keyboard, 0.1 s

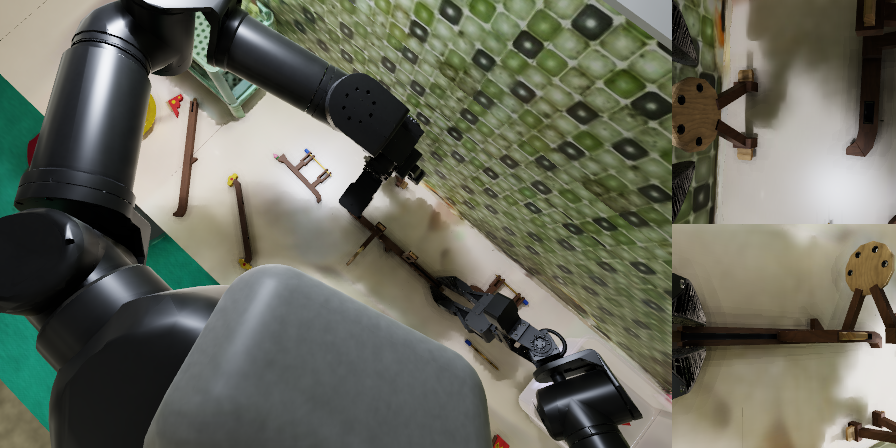R 235 838 -13, -53 71 47, 67 1 74, 16. L 133 757 254, 17 96 20, -77 0 64, 75. Camera 851, 0 99 15, 100 0 0

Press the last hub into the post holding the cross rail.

R> x16 L> d1 f2
